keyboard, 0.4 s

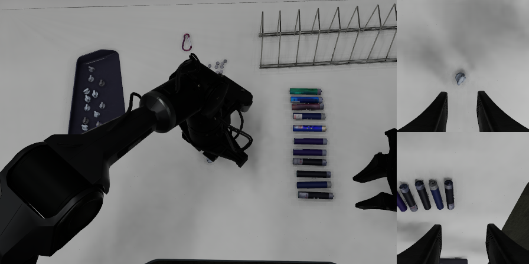R 214 763 231, -56 83 2, -5 -1 -100, 39. L -43 804 330, -1 100 -1, 76 0 -66, 26. Camera 863, -7 91 41, 100 8 0

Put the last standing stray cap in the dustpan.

L> a2 f44 w1
